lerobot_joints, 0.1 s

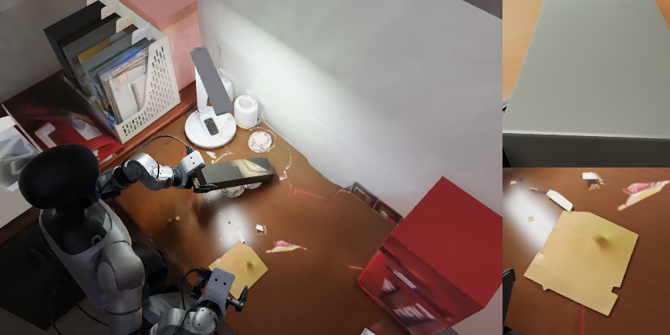R joints 28 -38 -70 -47 34 69 69, 160 -277 185, 74 34 -58, 38 -92 -6, 82. L joints -39 16 -21 -21 -66 69 54, 345 7 108, 78 -28 -56, -34 -94 -1, 69. Camera -19 -541 1154, 38 39 -84, 71 -70 0
{"right_j1.pos": 28.0, "right_j2.pos": -37.8, "right_j3.pos": -70.3, "right_j4.pos": -46.7, "right_j5.pos": 34.4, "right_j6.pos": 68.6, "right_j7.pos": 69.0, "right_grip.pos": 100, "left_j1.pos": -38.7, "left_j2.pos": 16.0, "left_j3.pos": -21.3, "left_j4.pos": -20.9, "left_j5.pos": -65.9, "left_j6.pos": 68.9, "left_j7.pos": 53.6, "left_grip.pos": 84}

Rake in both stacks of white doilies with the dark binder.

{"right_j1.pos": 28.0, "right_j2.pos": -37.8, "right_j3.pos": -70.3, "right_j4.pos": -46.7, "right_j5.pos": 34.4, "right_j6.pos": 68.6, "right_j7.pos": 69.0, "right_grip.pos": 100, "left_j1.pos": -41.1, "left_j2.pos": 15.4, "left_j3.pos": -20.0, "left_j4.pos": -18.7, "left_j5.pos": -66.8, "left_j6.pos": 69.2, "left_j7.pos": 53.9, "left_grip.pos": 72}
